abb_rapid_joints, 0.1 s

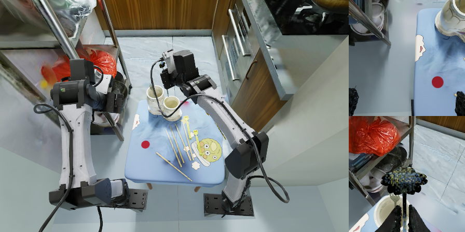R joints 33 105 106 -31 -3 -2, 448 75 313, 70 51 -50, 59 -81 0, 10. L joints 12 77 99 -83 6 11, 280 273 304, 48 0 -87, -2 -100 -1, 94. Camera -102 19 869, 52 1 -85, 5 -100 2
T_ROB_R: MoveAbsJ [33.1,104.6,106.4,-31.5,-2.8,-1.8], vmax, fine, tool0;
T_ROB_R: g_MoveTo 9.9;
T_ROB_L: MoveAbsJ [11.7,77.2,99.0,-83.0,5.9,11.1], vmax, fine, tool0;
T_ROB_L: g_MoveTo 94.0;

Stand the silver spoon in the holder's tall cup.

T_ROB_R: MoveAbsJ [34.2,109.6,111.6,-22.1,-2.9,-1.3], vmax, fine, tool0;
T_ROB_R: g_MoveTo 3.6;
